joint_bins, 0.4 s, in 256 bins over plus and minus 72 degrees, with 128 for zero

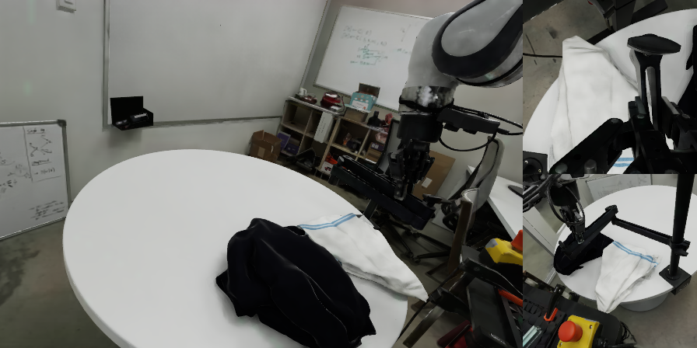R joints -14 10 -7 -145 2 138 7, 363 -139 237, -25 11 -96, 48 88 -3, 18. Camera 379 456 408, 44 -80 -40, -78 -56 27

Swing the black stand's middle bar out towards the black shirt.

143 131 132 129 129 147 195 0
